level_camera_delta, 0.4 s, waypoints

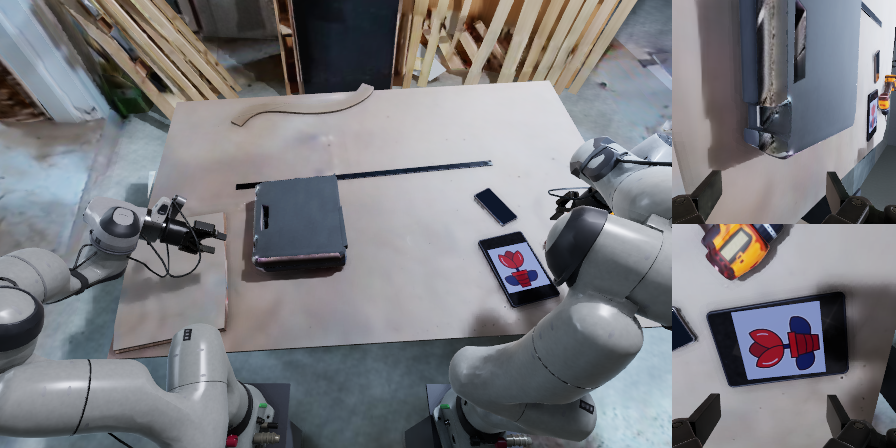R 624 900 570, -21 98 -2, 8 0 -100, 86. L -379 964 581, 79 62 6, 61 -79 5, 86. Camera 1122, -2 83 56, 100 2 0

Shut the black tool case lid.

done
